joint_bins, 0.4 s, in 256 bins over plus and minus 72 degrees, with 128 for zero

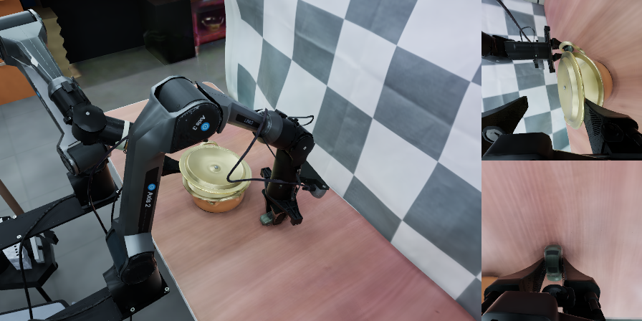R joints -3 111 -67 1 57 10, 324 -155 13, -10 1 -99, -18 -98 0, 26. L joints -77 55 -13 86 46 -26, 205 3 143, 82 -32 -47, -43 17 -89, 88. Camera -15 -541 645, 40 63 -67, 85 -53 0

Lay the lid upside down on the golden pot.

128 128 128 128 128 128 0 139 133 125 118 115 140 255
